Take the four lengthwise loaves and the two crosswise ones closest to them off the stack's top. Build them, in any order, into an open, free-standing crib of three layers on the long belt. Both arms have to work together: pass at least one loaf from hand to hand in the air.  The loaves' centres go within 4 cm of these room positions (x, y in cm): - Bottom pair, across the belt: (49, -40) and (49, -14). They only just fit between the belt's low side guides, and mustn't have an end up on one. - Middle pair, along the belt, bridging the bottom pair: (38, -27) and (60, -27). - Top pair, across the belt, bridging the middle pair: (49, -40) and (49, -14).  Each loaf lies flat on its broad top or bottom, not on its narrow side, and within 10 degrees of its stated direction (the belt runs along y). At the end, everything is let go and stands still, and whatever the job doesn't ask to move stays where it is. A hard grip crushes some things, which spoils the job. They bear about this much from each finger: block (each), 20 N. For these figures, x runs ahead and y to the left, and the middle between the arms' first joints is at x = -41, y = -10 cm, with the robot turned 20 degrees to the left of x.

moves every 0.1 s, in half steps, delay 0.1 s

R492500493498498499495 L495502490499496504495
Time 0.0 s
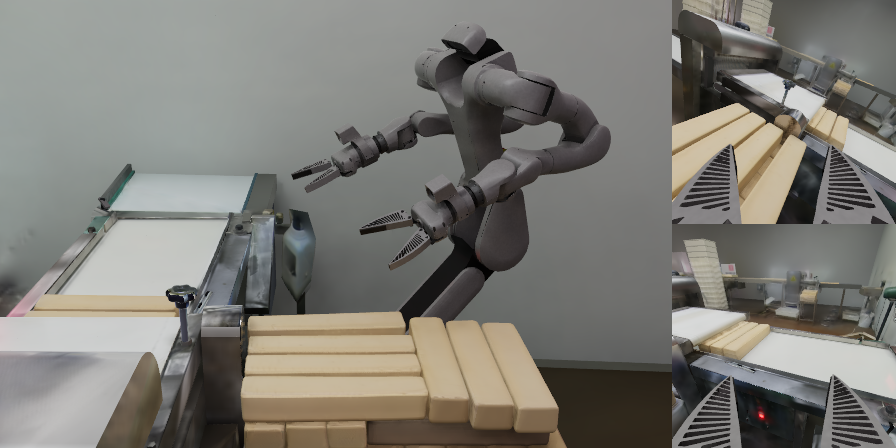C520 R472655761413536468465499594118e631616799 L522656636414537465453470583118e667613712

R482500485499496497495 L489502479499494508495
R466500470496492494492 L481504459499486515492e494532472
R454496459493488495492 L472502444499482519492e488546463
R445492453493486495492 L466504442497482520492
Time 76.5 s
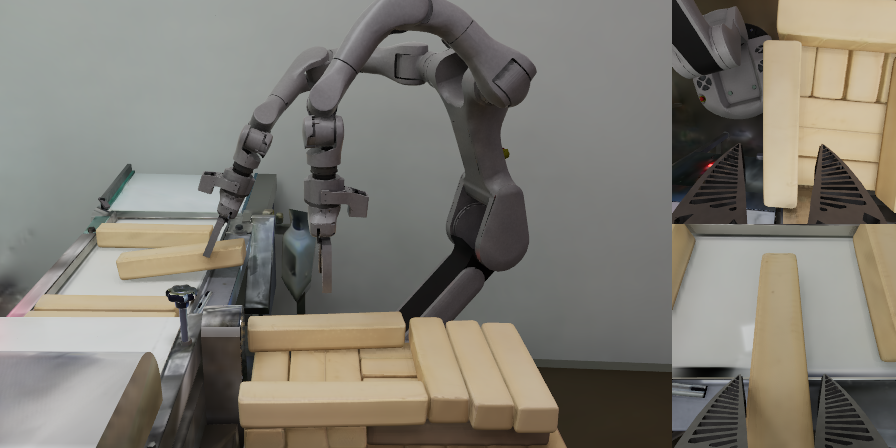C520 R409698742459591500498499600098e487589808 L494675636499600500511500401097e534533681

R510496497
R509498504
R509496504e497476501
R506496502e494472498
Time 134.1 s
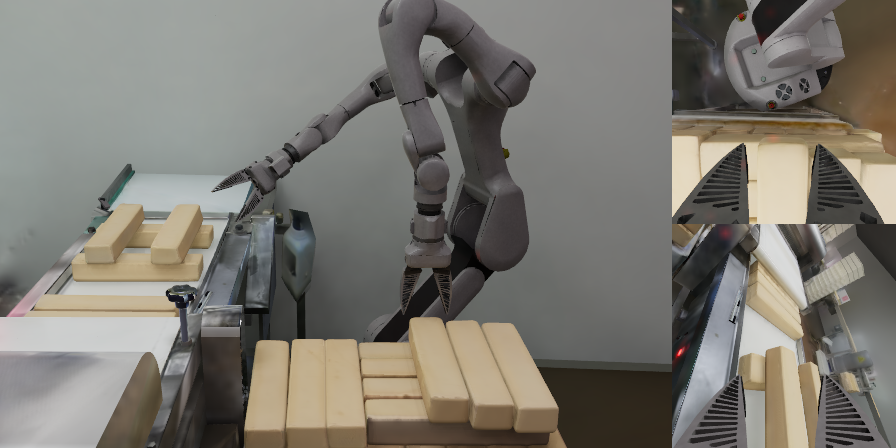C520 R419672757433543439441420508099e545606851 L552698643500600500600500503089e533534669

R515472433490512470500e480526486 L500524500
R514472430492514471500e468530482 L496514499
R503458430489518472500 L494506498
R501454430491518473500 L486502497
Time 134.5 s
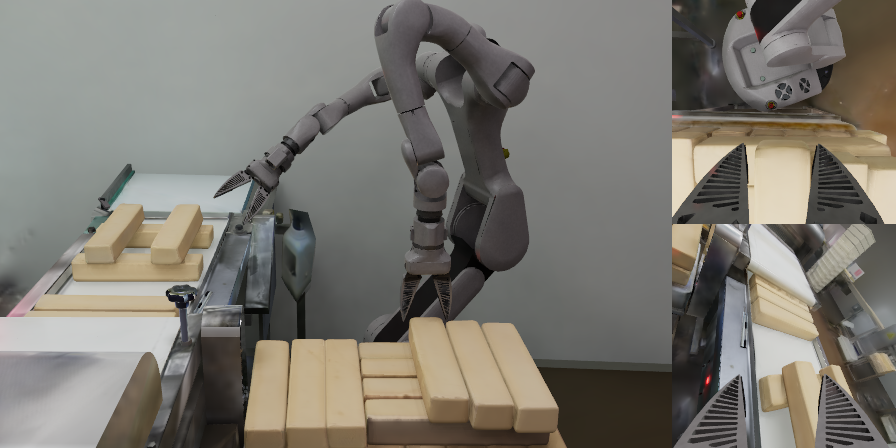C520 R425670744440555442424438520099e540609849 L552702643500600500600500503089e531538668

R498454431494518476500 L480502497
R490438432494516481500e428566436 L476500495
R491432424491518479500e427600410 L472500496
R506440412488518476500 L469500497
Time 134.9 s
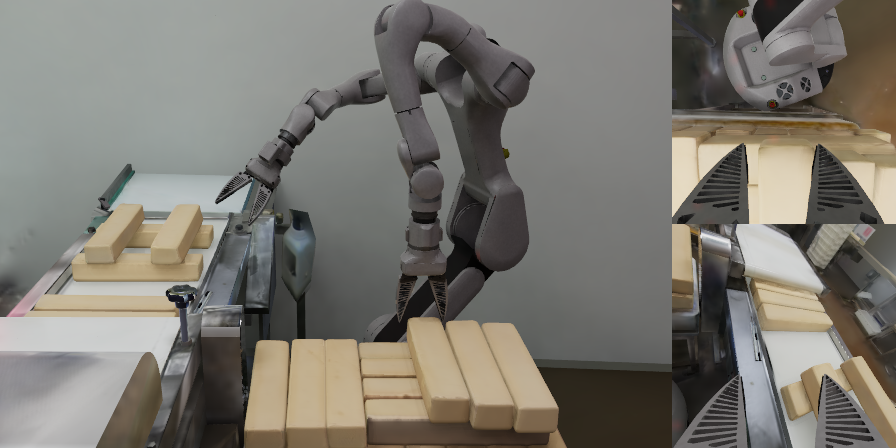C520 R428668733446566448416456532099e526612840 L549702642501600500600499503089e531537668

R511446416491514479500 L469500497
R513454421492514482500 L469500497
R519464422493514480500 L468500499
R525474424495512479500e422458440 L470500501
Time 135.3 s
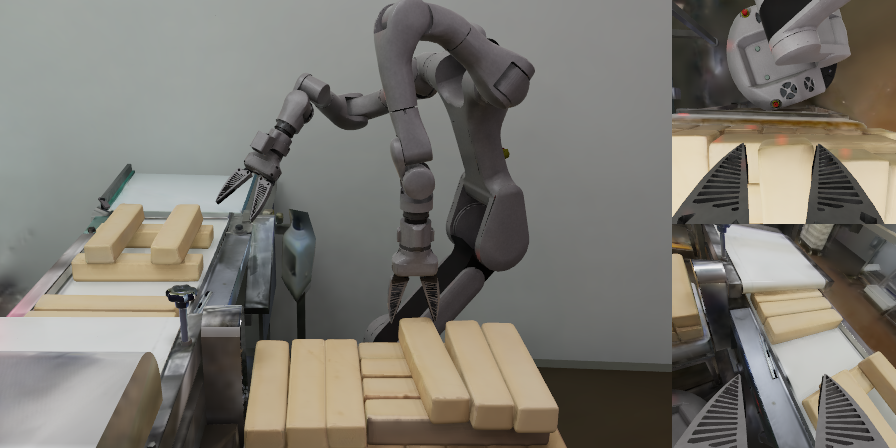C520 R433663718453573450414473543099e511625820 L545702642501600500600499504089e532537669

R516468435498514484500e424446447 L480492501
R517464432498516484500e433460434 L491484501
R519464428498516484500e441464430 L497482501
R523468428499512487500e449462438 L502472488
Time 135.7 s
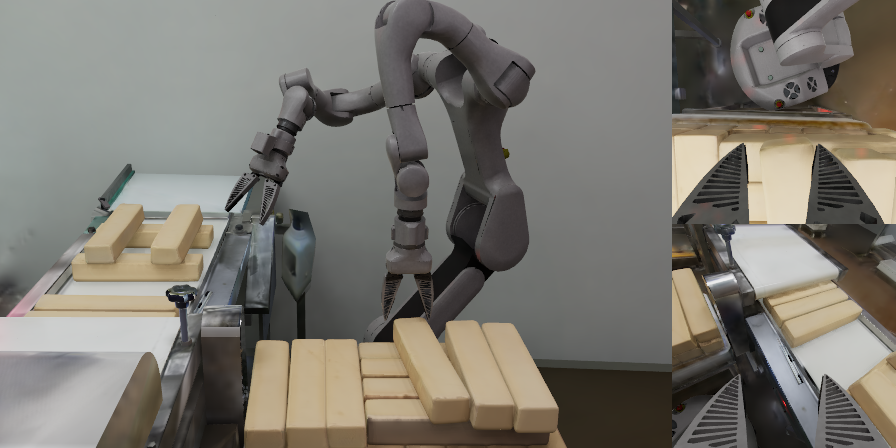C520 R441662706460579453414486549099e500620810 L542700642500600500600500504089e533535670

R520468431499510491500 L506460474
R522472436499510491500 L502456473499496502500
R530478439501508492500 L504472456
R523472440500508496500e453398489 L508490439502494501500
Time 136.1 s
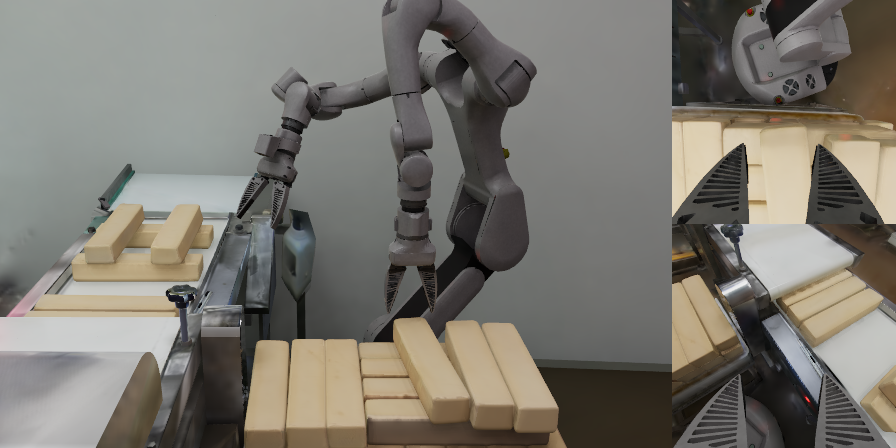C520 R451662693467584457416495554099e492612800 L543693636500600499600500505089e536530668

R515464444498510499500 L506498438502494501500
R518460441498508499500 L510500440502494501500
R528474438501506496500e468416454 L512500436502494501500
R525474439501506496500e474420450 L511502438
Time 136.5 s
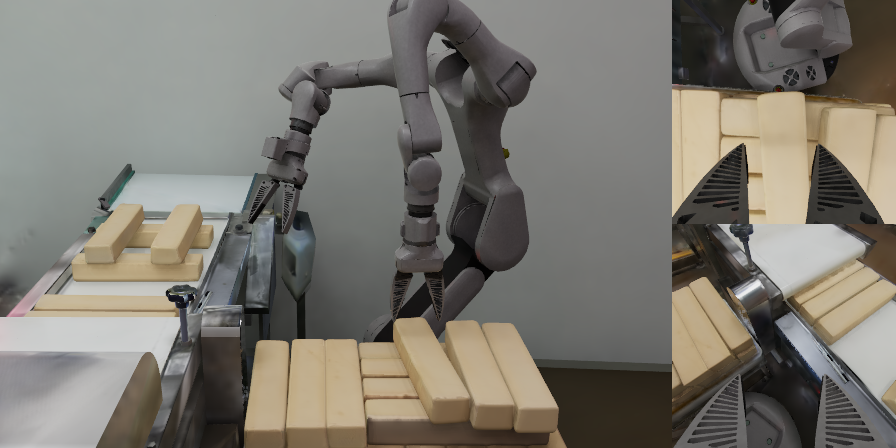C520 R459661683470587460419499558099e485597796 L546692622500600499600500508089e537531659

R511470453 L511502442502494501500
R504480472 L509500448502494501500
R505494487500502500500e494466489 L507500458
R503498493e495458492 L506500466500496500500e499516480
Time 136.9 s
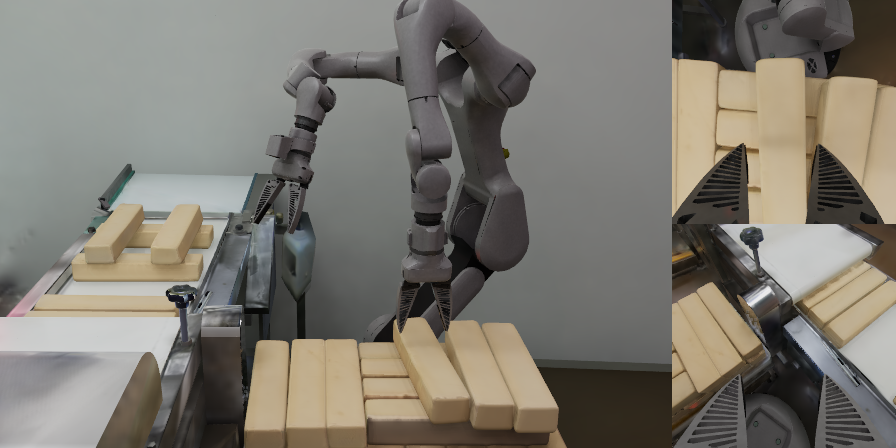C520 R462658676471587461420500560099e482587790 L548692610500600499599500511089e538533650

R494484487 L506502474e498514489
R497490492 L503502480
Re497464497 L503500482
Re498456499 L504500484
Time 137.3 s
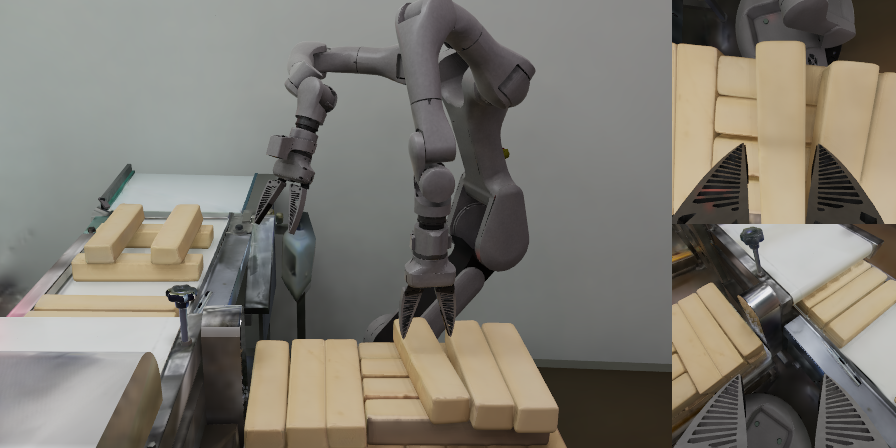C520 R463658675471588461420500560099e482583789 L549692604500600499599500513089e539535647

R492484493 L502500488
L502500490502498501500
Re499458497 L502500490
Re499448497 L504500491
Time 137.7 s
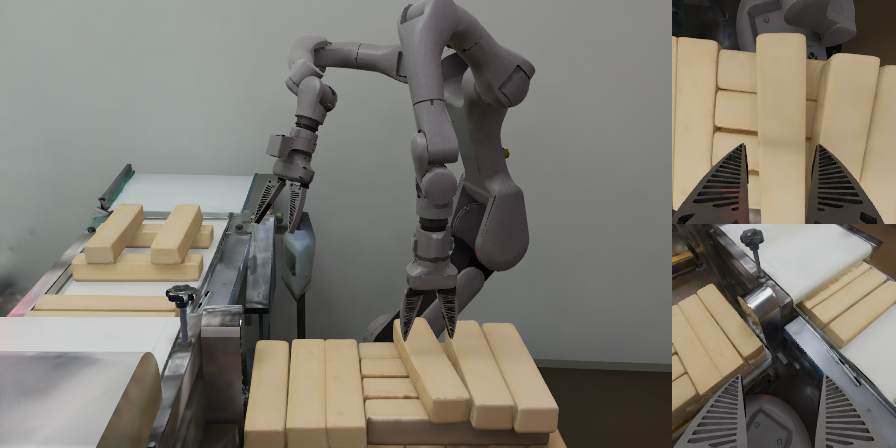C520 R463658675471587461420500560099e481578789 L549692601500600499599500513089e539536645

R493486495 L503500493
L503500493
R501506503e501470496 L501500496
R501506503e501470496
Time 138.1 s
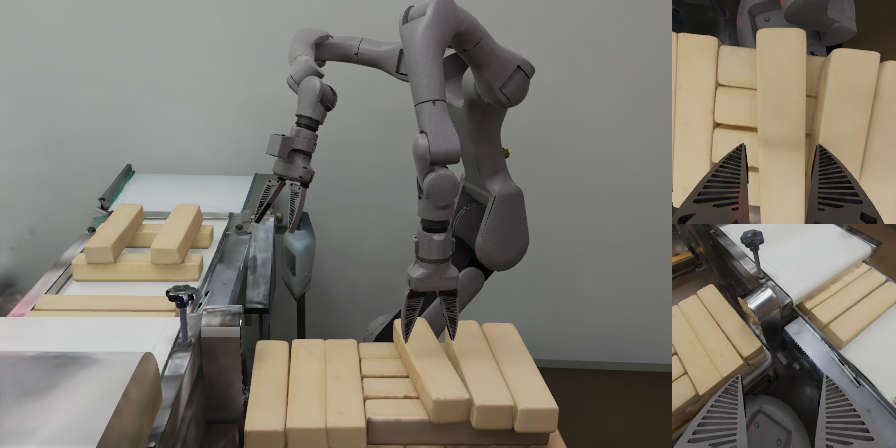C520 R463657675470587461420500560099e481573789 L550692600500600500599500513089e540536644

R497494497
hold
R501506503
hold
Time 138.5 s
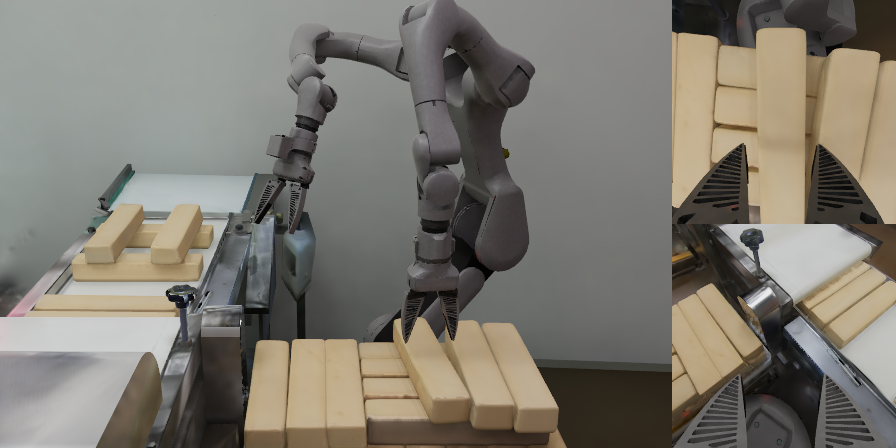C520 R462657674470587461420500560099e481571789 L550692600500600500599500513089e540536644

hold
hold
hold
hold
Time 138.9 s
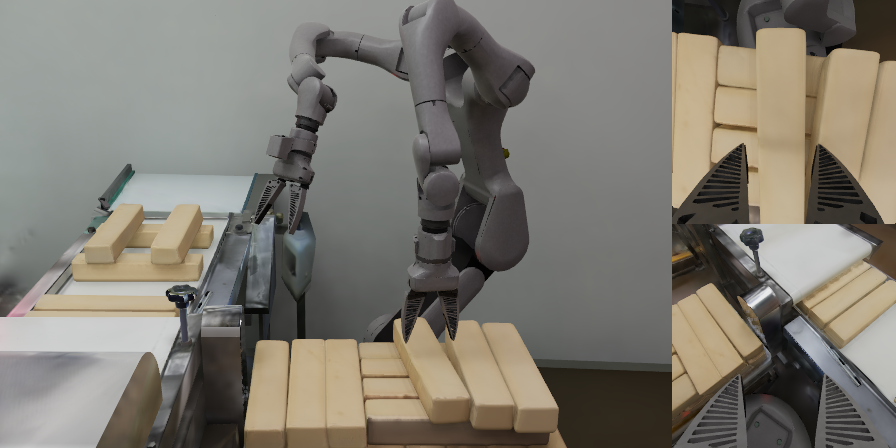C520 R462657674470587461420500560099e481570789 L550692600500600500599500514089e540537643

L500508496500496500500
L498516493
L500528496
L498536499
L499526497
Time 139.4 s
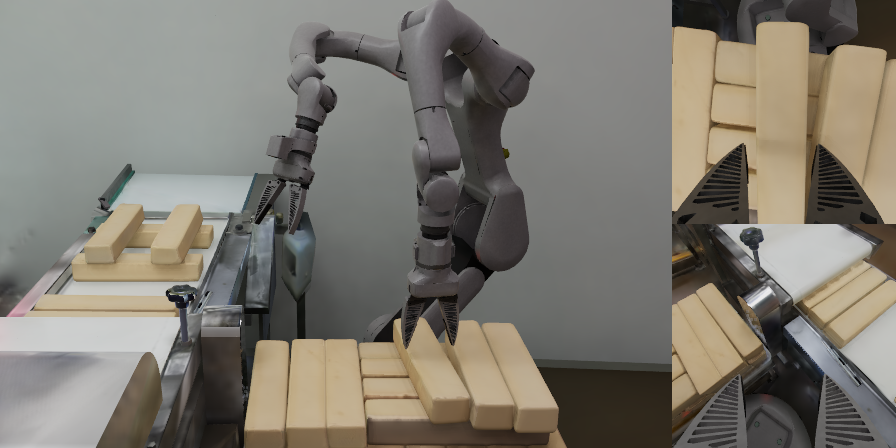C520 R462657674470587461420500560099e481570789 L550695599500600500599500515089e539539642

L499514497
L497508497
L496506499
L496510499
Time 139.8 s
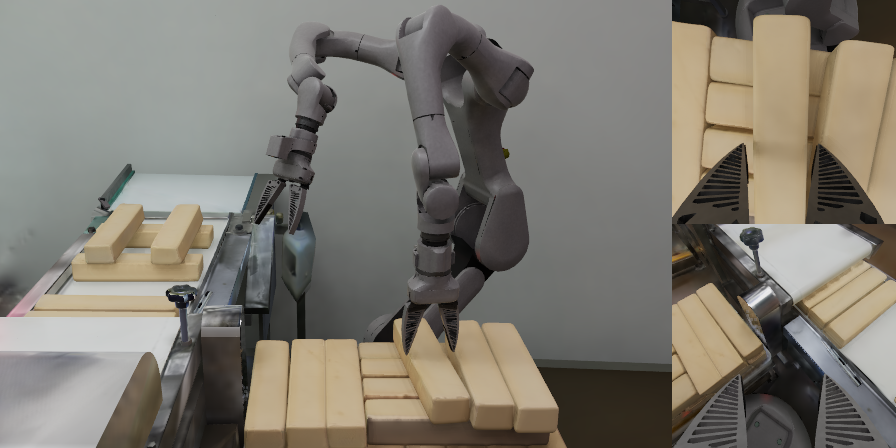C520 R462657674470587461420500560099e481570789 L550698599500600500599500515089e538542641

L496514499
L497516497
L497514497
L497508497498498499495
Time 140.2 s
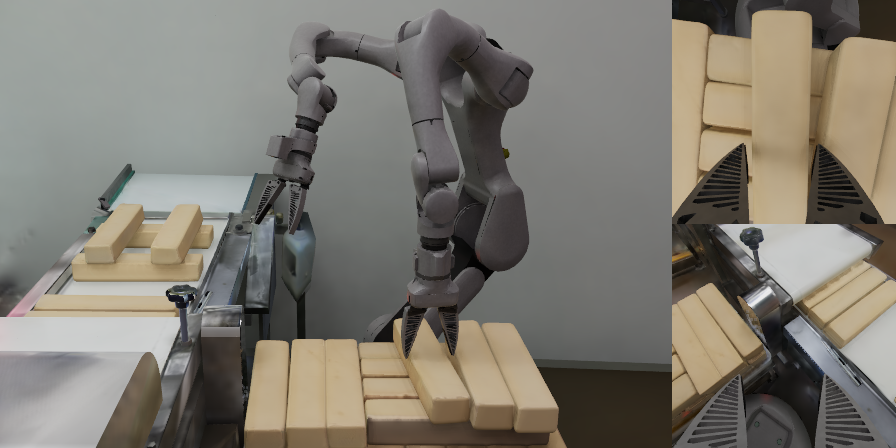C520 R462657674470587461420500560099e481570789 L550701599500600500599500515089e538544640

L496504499498498499495
L498502499500500500492
L498500499500500500492
L498500499500500500492
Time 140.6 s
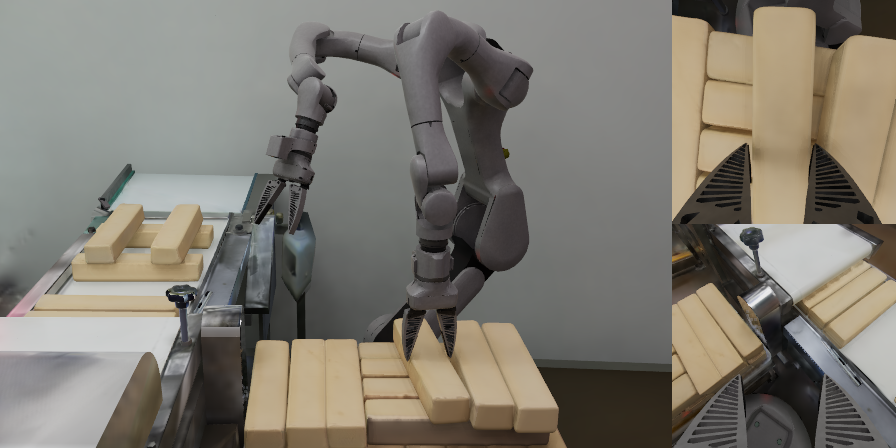C520 R462657674470587461420500560099e481570789 L550701599501600500599500516079e538545640

L498500499499500502492
L496500499499500502492
L498500499500500500495
L498500499500500500495
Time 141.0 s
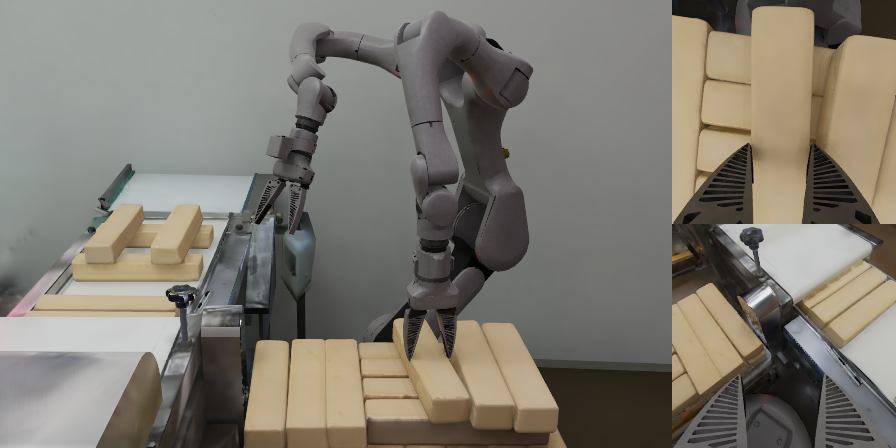C520 R462657674470587461420500560099e481570789 L550701599500600500599500516075e538545640

L498494499500500500506
L500488500
L494480500
L489474500
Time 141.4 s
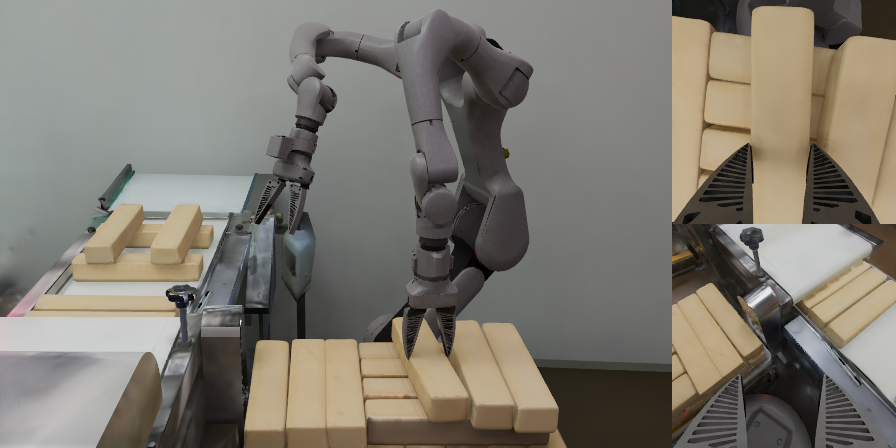C520 R462657674470587461420500560099e481570789 L549700599500600500599500516075e538543641

L485474501
L485476499
L494486500
L498494499e495502509
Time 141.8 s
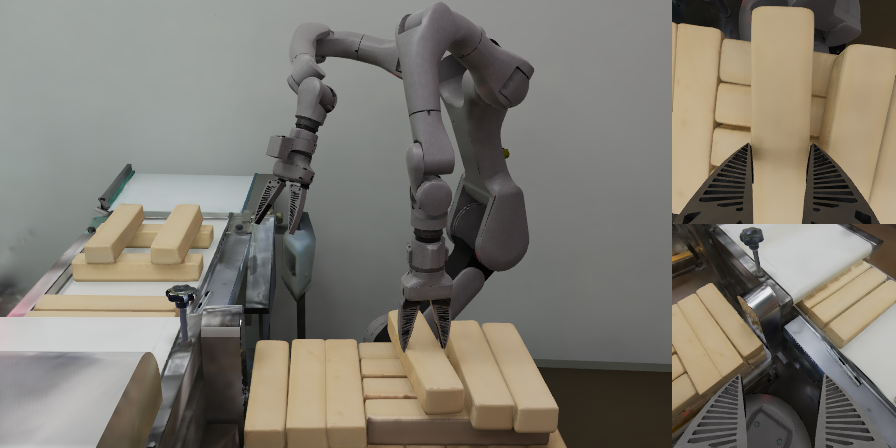C520 R462657674470587461420500560099e481570789 L547696599500600500599500516075e538541642

Le493504506
hold
hold
hold
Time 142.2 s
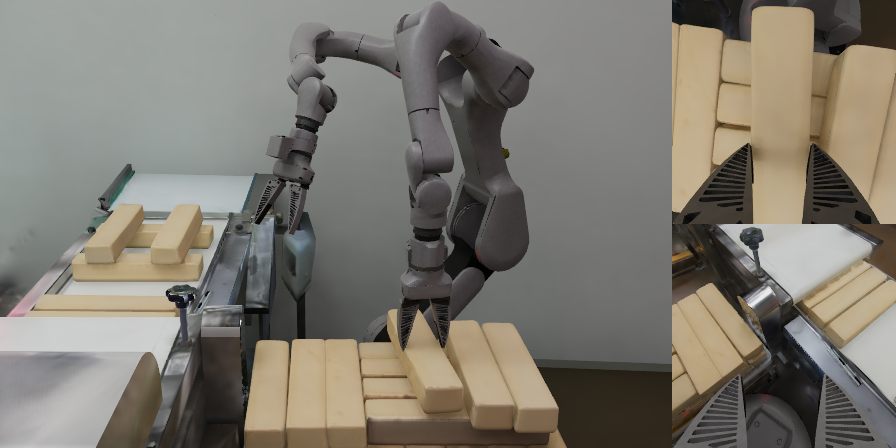C520 R462657674470587461420500560099e481570789 L547695599500600500599500516075e538541644

L493500502
L484498502500502500500
Re501474496 L458496510500506500500
Re502466494 L437494514500508500500
R498488495 L451496509500506500500
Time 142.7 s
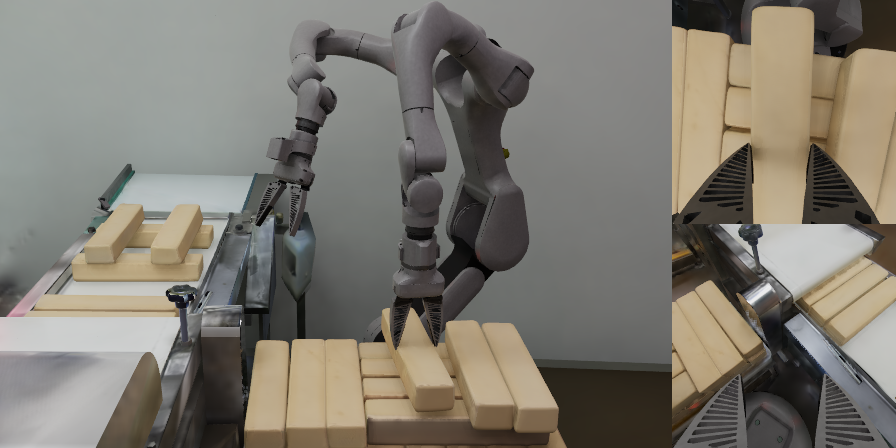C520 R463658675471587461420500560099e482568789 L541695600500600500599500514075e537541645

L456498513500508500500
L446498524500512500500
Re504470495 L449498521500510500500
R499502504e505466493 L454500525498512499500e482508536
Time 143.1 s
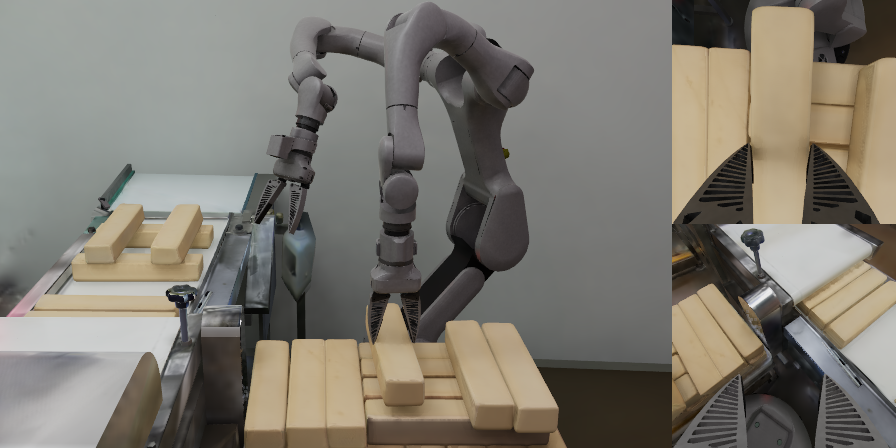C520 R463658675470587461420500560099e482566789 L530694604500600500600500508075e534541650

R496490494 L447502538500516500500e480510542
L457502535500514500500
R499504502 L458502531500512500500
R499504502e504476495 L450504536498516499500
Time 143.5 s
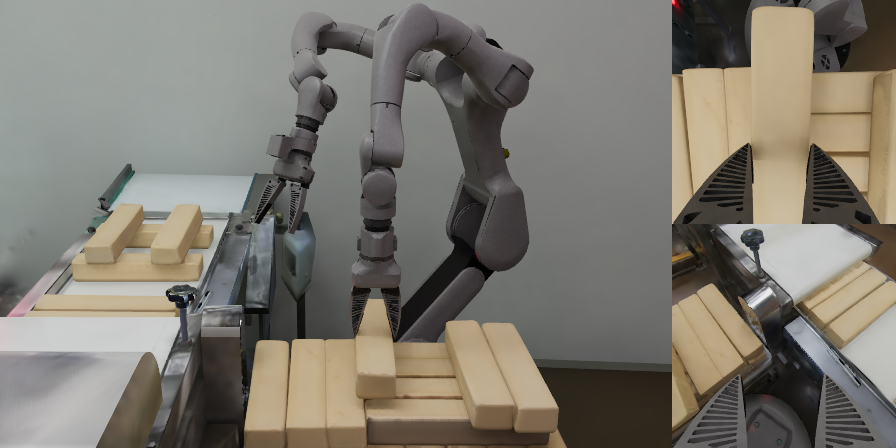C520 R462657674470587461420500560099e482563789 L521695610500600500600500499075e531542657

Re505472493 L457502529498514499500
R497492497 L460502527498514499500
L450502536500516500500
R501504503 L456502530500512500500
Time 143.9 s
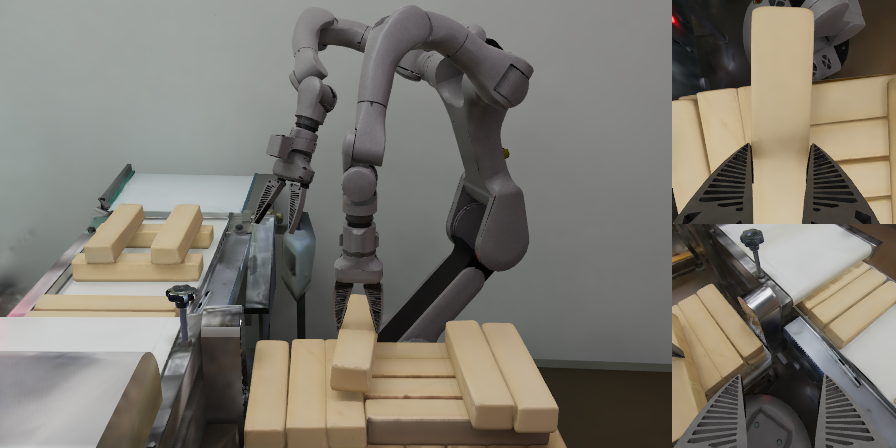C520 R462657674470587461420500560099e483560788 L511695618500600500599500489075e530543662

R501504503 L456502530500512500500
L448504540500516500500
Re503480493 L457502535500514500500
Re505480493 L466502528498512499500
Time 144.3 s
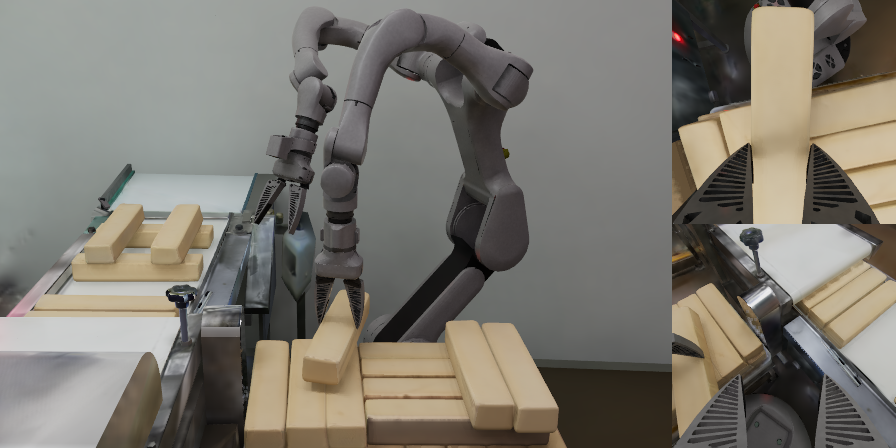C520 R462658675470587461420500560099e483559788 L501695625499600500598501479075e528545667

R499494497 L461504530498512499500
L464514527500510500500
L477524517500508500500
L492528510
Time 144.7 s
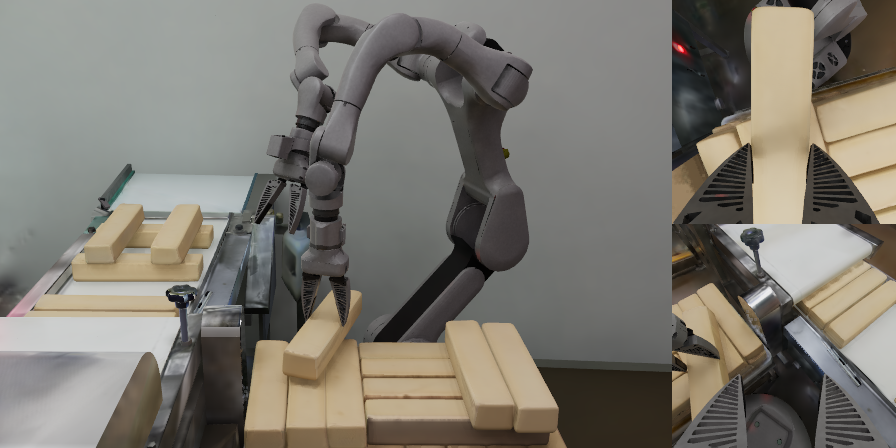C520 R463657674470587461420500560099e483557788 L494697630499600500596500472075e527547670

L499526502
L501518498
Re503488493 L501512498e495514507
Re502488494 L499504497500500500523e497510507
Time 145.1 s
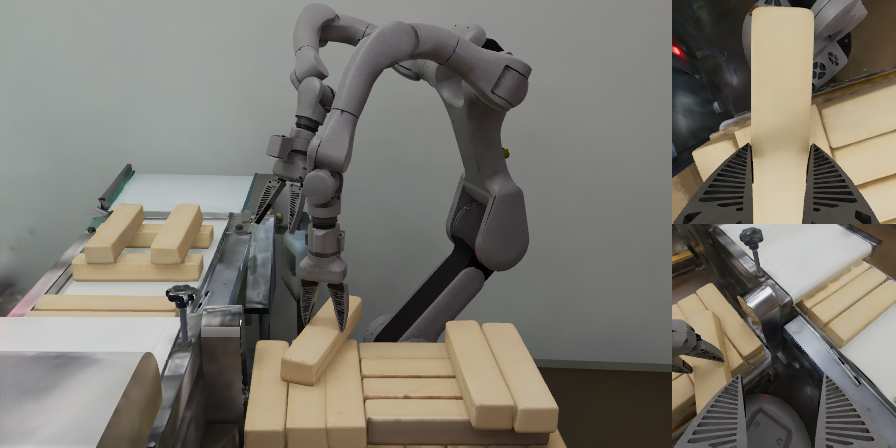C520 R462658675470587461420500560099e483557788 L494701631500600500596500471075e526550670

R499496497 L498502499500500500523
L499502502500500500514
hold
hold
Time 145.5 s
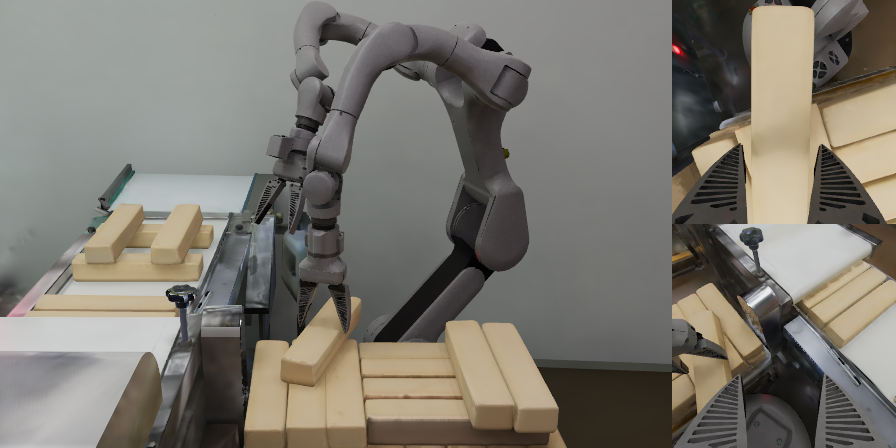C520 R462657675470587461420500560099e483556787 L494702631500600500596500471096e525551671

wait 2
R507504494501498498500 L500490500
R514510486 L500478500
R530520471502492501500 L507452498
R542528456500486500500 L515432495
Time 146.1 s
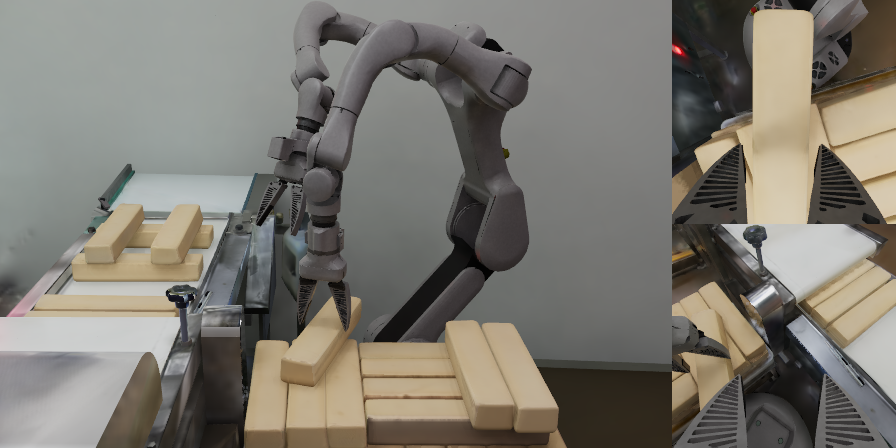C520 R465659673472587461419500559099e483556785 L494699631500600500596500471096e526549671

R540526457500486500500 L514434492500498500500
R542528456500488500500 L532452484500496500495
R546530451500486500500 L553464478500494500495
R548530452500486500500 L560470478500492500494
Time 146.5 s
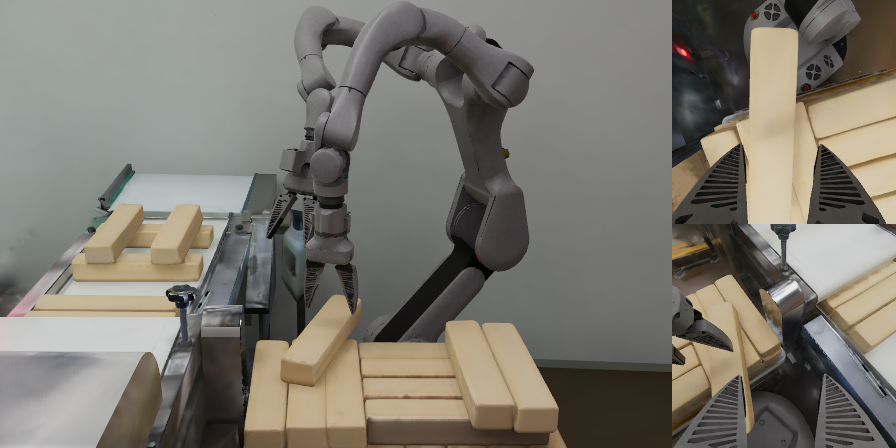C520 R473664664475588459414500552099e483559777 L499688629500600500596500473093e529541672

R546530453500486500500e499536459 L560478478500492500500
R549530450500486500500e501540458 L565484476500492500500
R548536458500488500500 L565488476500492500500e521468474
R546534458500486500500 L565488476500492500500e522468470
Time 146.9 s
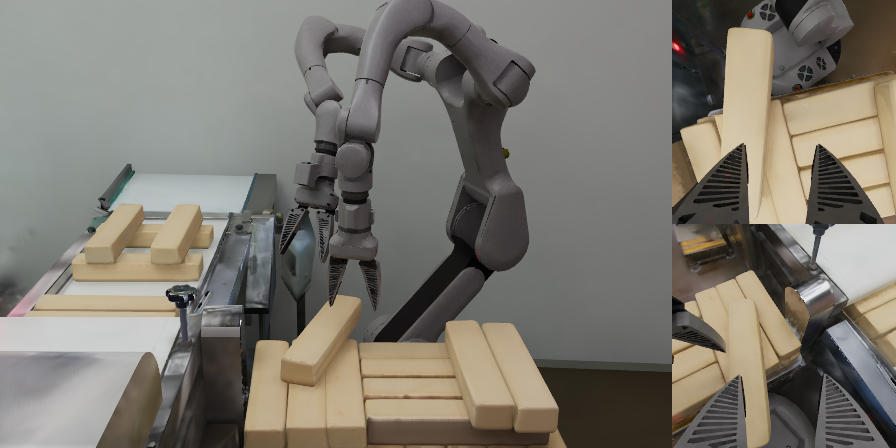C520 R482670655479587456410500544099e483564769 L512685624500600500598500478089e532535670

R548530452500486500500 L563488475500492500500
R548530454500486500500 L564488473500492500500
R546528458500486500500 L565490476500492500500
R542526463500488500500 L567490476500492500500
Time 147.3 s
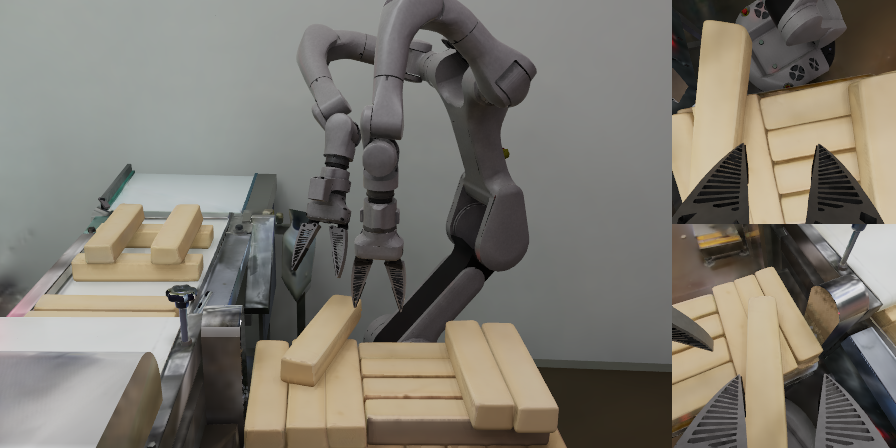C520 R490676646483587454407500536099e485569760 L525683619500600500599500484089e536530665

R541524464500490500500 L565490476500492500500
R528516477500492500500 L563490475500492500500e523480468
R515506489e504518491 L565490476500492500500e523480468
R506502496e501516496 L562490477499492502500
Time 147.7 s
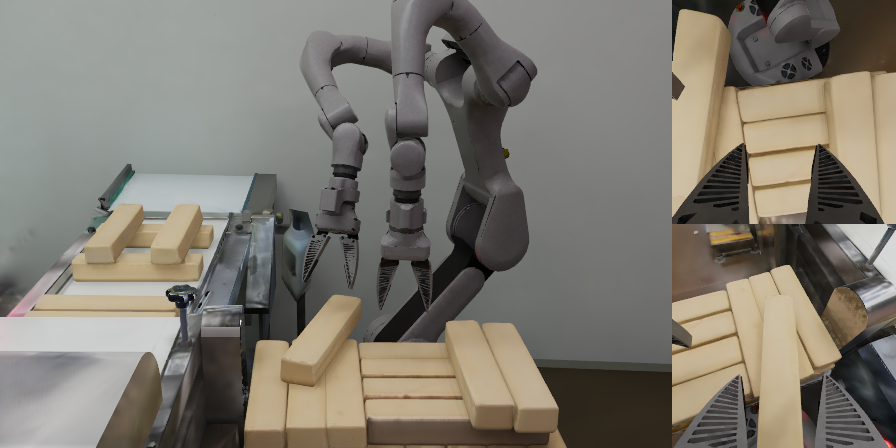C520 R496679641486587453405500530099e486572755 L539681613501600500599499489089e539527660

L564490477499492502500
L566490478500492500500
R496498499 L562492479500492500500
R496498499 L562492479502492501500
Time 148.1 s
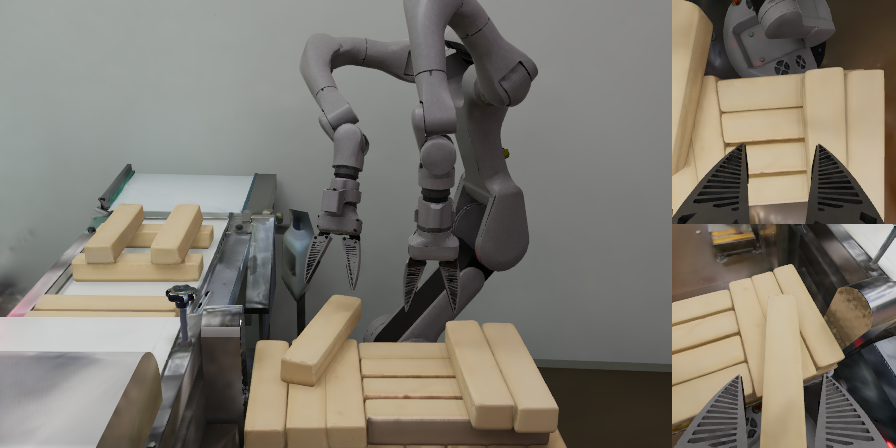C520 R497680640486587453404500530099e486574755 L552679608500600499600500495089e543525654

L562492479502492501500
L553494484502494501500e509502478
L538496491e502504488
L534498496501496498500
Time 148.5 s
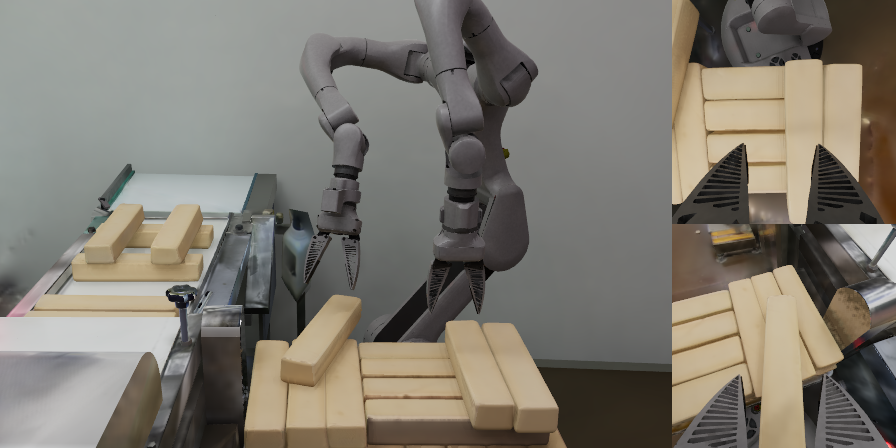C520 R497680640486587453404500529099e486574755 L564677603500600499600500499089e546524649

L532498495
L528498494
L522498493500498500500
L517498494
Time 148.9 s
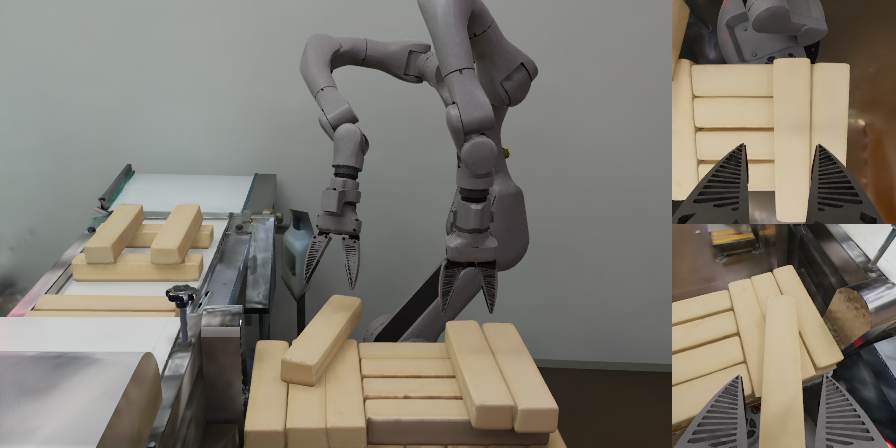C520 R497680640486587453404500529099e486574755 L569676602500600500600500502089e547524647

L515498495
L512498496500498500500
L510498495
L510498495
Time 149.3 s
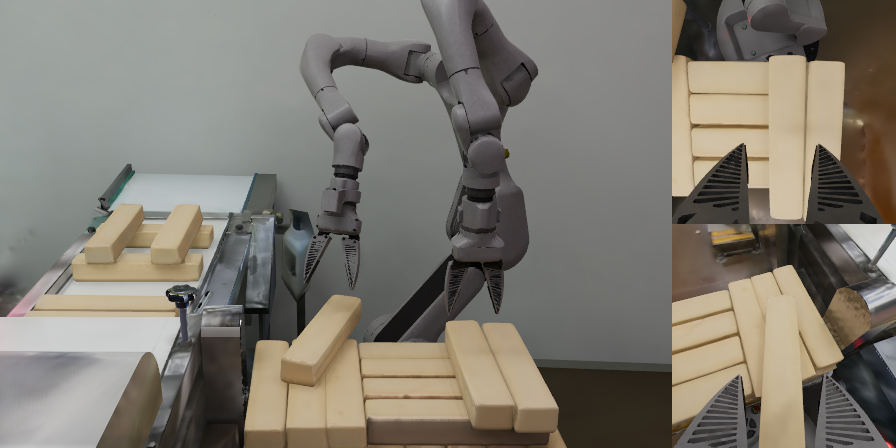C520 R497680640486587453404500529099e486574755 L572676601500600499600500503089e548524645

L510498497
L508498497500498500500
L505500498
hold
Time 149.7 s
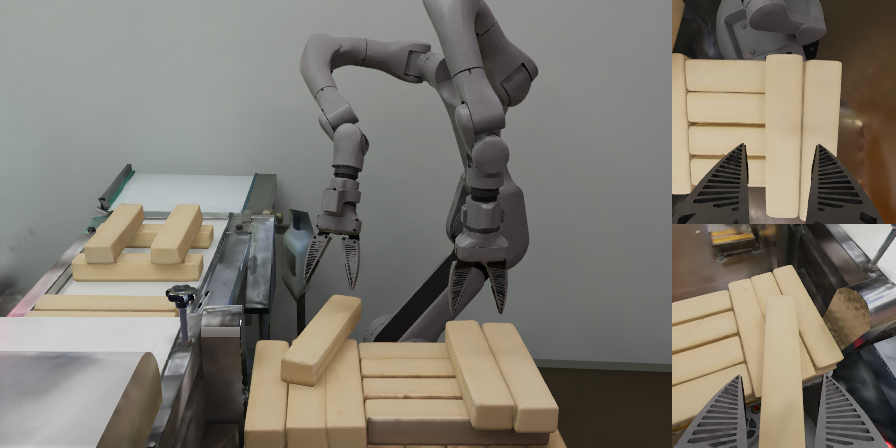C520 R497680640486587453404500529099e486574754 L574676600501600499600499504089e549524644

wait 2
R498510495 L501504509
R496522488 L501508520
R500544478 L499518542
R497564473 L497526559
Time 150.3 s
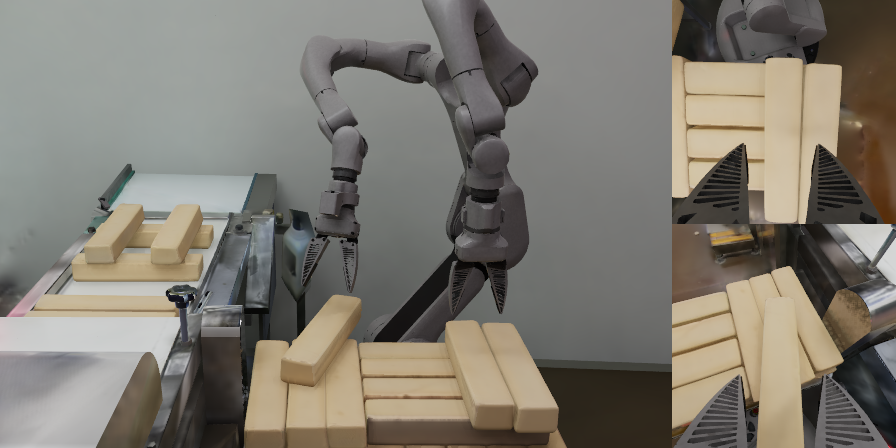C520 R495682638485587453405500530099e487576753 L574677604500600500600500504089e548524645

R498566471 L501526560
R500562472 L503526559
R501558475 L502528563
R502556477e524556477 L504528563e470520527
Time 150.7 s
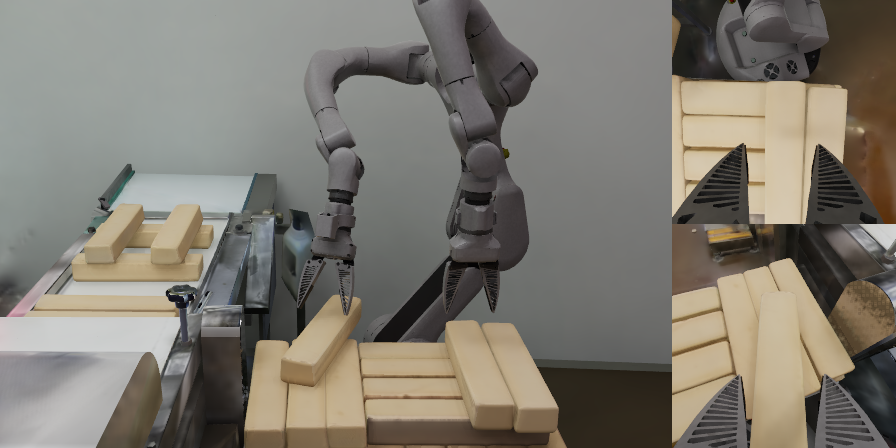C520 R493693632485587453405500530099e491584747 L573683616500600500600500504089e545525650

R504542484e518548486 L506528564e468524528
R510530491 L507528565
R507520492 L506528562
R507512494501498498495 L505532560
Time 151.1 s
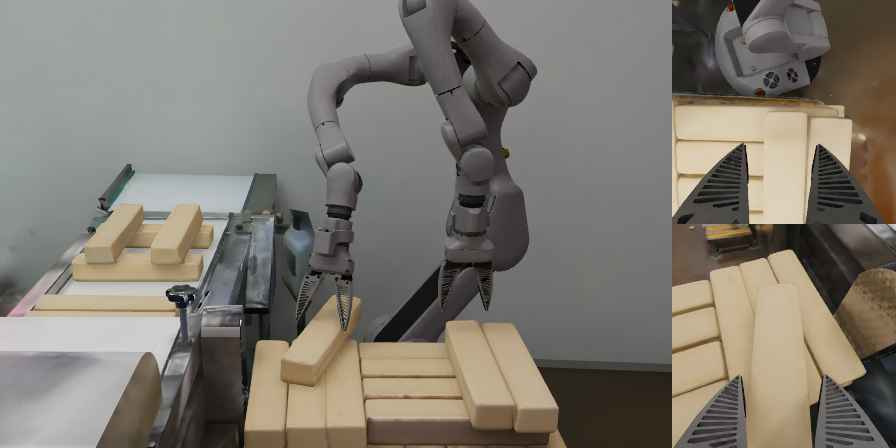C520 R492700629485587453405500530099e494592745 L572688630500600500600500504089e540529655

R506506500501498498495 L507536560
R504504501502498501492 L508534552
R503504503502498501492 L510532530
R501504503500500500492e500510504 L507534509e475546497
